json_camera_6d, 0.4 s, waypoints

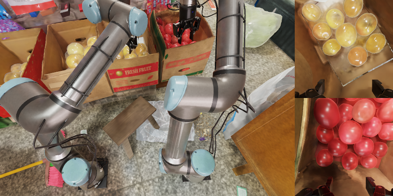R 198 -302 798, 11 66 74, 92 -36 18, 64. L -131 -252 806, -11 48 87, 94 34 -7, 88. Camera 795, -2 -52 -85
{"right": {"position": [0.198, -0.302, 0.798], "rotation": [-0.385, -0.658, 0.647, 0.916, -0.356, 0.183], "gripper": 0.064}, "left": {"position": [-0.131, -0.252, 0.806], "rotation": [0.326, -0.807, 0.492, 0.939, 0.336, -0.071], "gripper": 0.088}}

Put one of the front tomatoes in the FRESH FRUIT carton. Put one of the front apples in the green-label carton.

{"right": {"position": [0.213, -0.252, 0.887], "rotation": [-0.283, -0.621, 0.731, 0.950, -0.288, 0.122], "gripper": 0.064}, "left": {"position": [-0.090, -0.205, 0.934], "rotation": [0.494, -0.687, 0.533, 0.866, 0.444, -0.229], "gripper": 0.088}}
